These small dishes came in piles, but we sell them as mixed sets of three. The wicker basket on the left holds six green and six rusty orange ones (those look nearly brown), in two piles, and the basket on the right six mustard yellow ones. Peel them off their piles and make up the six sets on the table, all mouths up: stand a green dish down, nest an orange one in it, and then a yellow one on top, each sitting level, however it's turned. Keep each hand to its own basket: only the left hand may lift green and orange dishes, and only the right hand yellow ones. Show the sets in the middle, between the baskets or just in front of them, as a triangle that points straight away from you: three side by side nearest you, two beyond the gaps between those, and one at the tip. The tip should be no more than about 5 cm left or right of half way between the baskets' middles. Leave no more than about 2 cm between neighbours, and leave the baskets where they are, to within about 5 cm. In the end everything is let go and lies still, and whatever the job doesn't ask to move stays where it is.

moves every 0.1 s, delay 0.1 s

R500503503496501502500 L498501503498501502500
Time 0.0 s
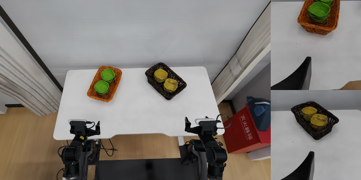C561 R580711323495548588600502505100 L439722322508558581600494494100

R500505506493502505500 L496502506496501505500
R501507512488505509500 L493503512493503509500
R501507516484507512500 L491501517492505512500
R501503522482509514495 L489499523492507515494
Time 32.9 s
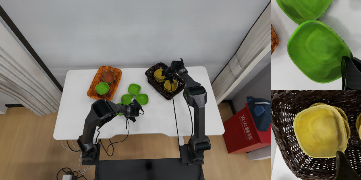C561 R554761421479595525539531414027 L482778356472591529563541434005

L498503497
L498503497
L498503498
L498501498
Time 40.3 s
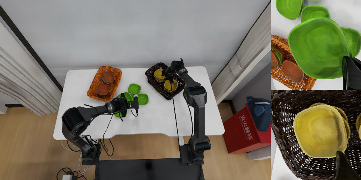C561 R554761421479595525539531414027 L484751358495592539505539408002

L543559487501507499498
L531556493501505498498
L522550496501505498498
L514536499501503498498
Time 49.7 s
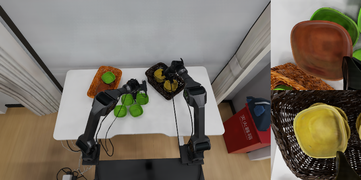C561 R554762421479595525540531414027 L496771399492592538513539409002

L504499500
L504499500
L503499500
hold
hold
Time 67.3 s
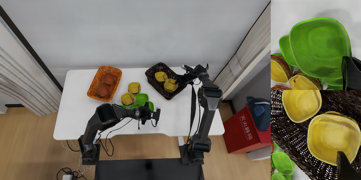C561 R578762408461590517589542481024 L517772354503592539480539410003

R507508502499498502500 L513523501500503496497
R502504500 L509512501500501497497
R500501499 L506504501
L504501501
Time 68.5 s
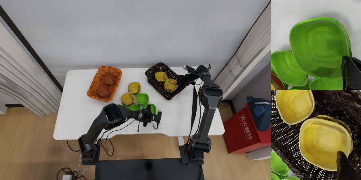C561 R581764409459590516588544483024 L521780354507592539478539411003

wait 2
L499505503500500498497
L499510505501499497497
L498511504
L495510501
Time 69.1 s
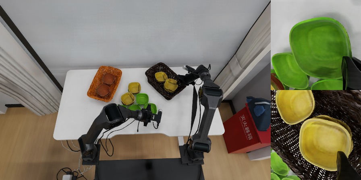C561 R581764409459590516588544483025 L522781355510591540479541411003

L495507499
L495505499
L495503499499500501514
L495502499499500501513
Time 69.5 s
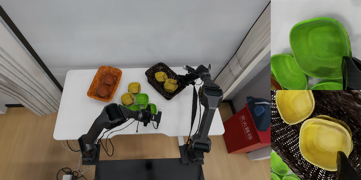C561 R581764409459590516588544483025 L522782355510591540480542411005

L491487498499499502509
L488473497499498502500
L476453501499494502500
L465442505498490502500
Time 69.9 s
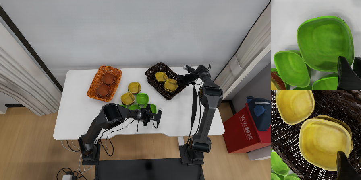C561 R581764409459590516588544483025 L522777355511591540481542411015

L454441511498486502500
L447444514497484502500
L441450517497482503500
L438454519496481503500
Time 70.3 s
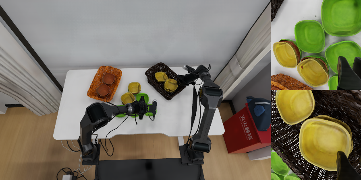C561 R581764409459590516588544483025 L510757360506591541495542409015

L435461521496481502500
L434464523496481501500
L433472526497481501506
L432478527497480501506
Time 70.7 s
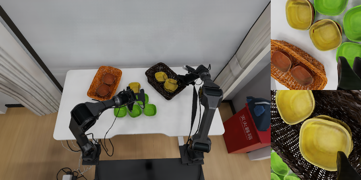C561 R581764409459590516588544483025 L489743369495592539515540409016

L431492528497481501500
L431501529497481500500
L436517529497482500500
L441530528497483499500
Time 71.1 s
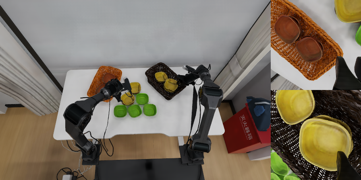C561 R581764409459590516588544483025 L466741380485592535535538415020

L452547525497485499500
L460559522497486499500
L473558515498489499505
L481552510499491500505
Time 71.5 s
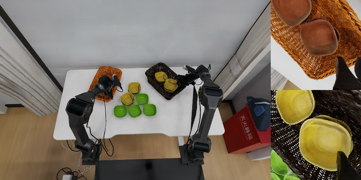C561 R581764409459590516588544483025 L450755389480593530551536421021

L489538506499495500500
L493529503
L496517500
L497510498
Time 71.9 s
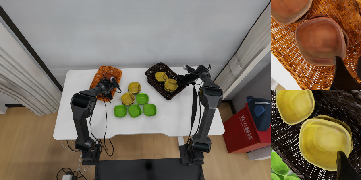C561 R581764409459590516588544483025 L446767392479593528555535424024

L498505497
L498504496
L497504496
L497504496
L498503496
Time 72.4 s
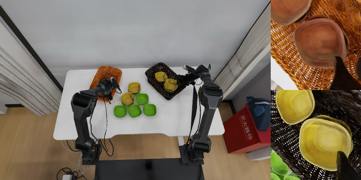C561 R581764409459590516588544483025 L446768392479594528555535424024

L499502497
hold
hold
hold
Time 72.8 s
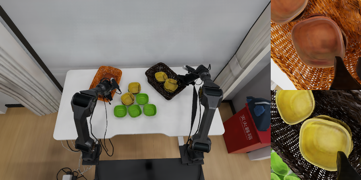C561 R581764409459590516588544483025 L446768391479594528555535424024

L499511505500493497500
L498522510499487493500
L499521511500489494500
L501514510501493496500
L502504507501497498500
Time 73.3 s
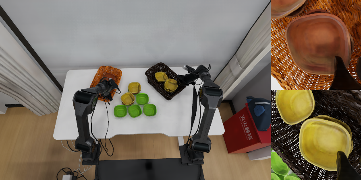C561 R581764409459590516588544483025 L444775392479595524563531429024

L503500506
L503497505502499498495
L503497504501500499495
L503497504501500499487
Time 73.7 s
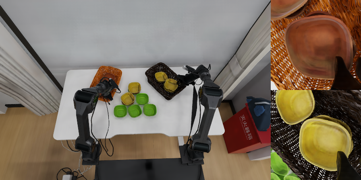C561 R581764409459590516588544483025 L444776393480595524564531430022

L502497503501500499489
L501498502501500499484
L501498501500500499489
L501498502
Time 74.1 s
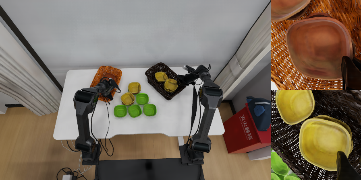C561 R581764409459590516588544483025 L445776393480595524565531431004

hold
hold
L500499500
hold
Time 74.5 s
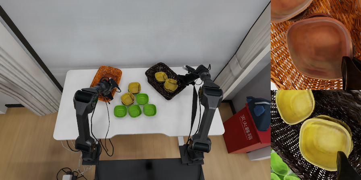C561 R581764409459590516588544483025 L445776394481595524565531431004

L501481499
L502464498
L512445495501503501497
L523434492500507501497
L542439487500511502497
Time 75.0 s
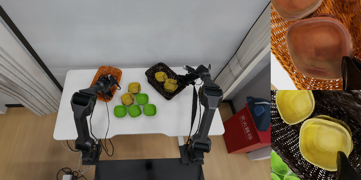C561 R581764409459590516588544483025 L446764394481595526565532430004

L554447483499513502497
L566465479499514502497
L571477477499515502497
L574490477500515502497
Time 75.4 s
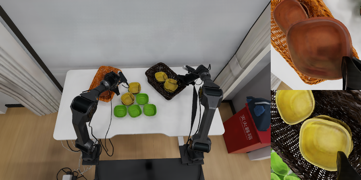C561 R581764409459590516588544483025 L464747390483594528552533421004

L575499477500514502497
L573512478500513503497
L571520479500513504497
L565531481500513504497
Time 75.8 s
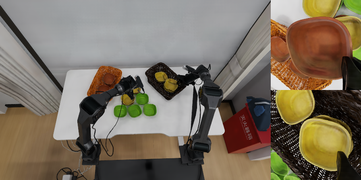C561 R581764409459590516588544483025 L490747383488594531538533414004

L561540483501512503497
L545546487501510503497
L533548492501508501497
L519539497502505500497
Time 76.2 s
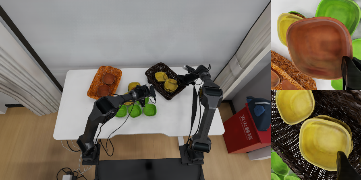C561 R581764409459590516588544483025 L508761377488594531525533409004

L510530500502503500497
L505517499
L502509498
L501504498
